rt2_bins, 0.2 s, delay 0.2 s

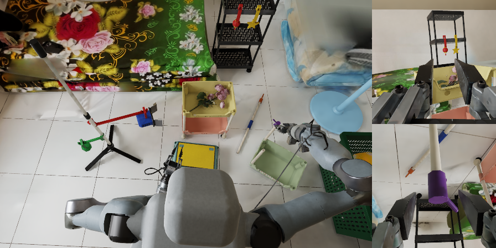R 591 -497 344, 61 16 -77, -25 97 0, 52. L 375 72 456, 91 -27 33, -25 -96 -8, 25. Camera -48 40 1535, 45 1 -89, 6 -100 2

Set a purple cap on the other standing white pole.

0 127 128 130 128 128 128 125 128 128 128 128 128 128 190
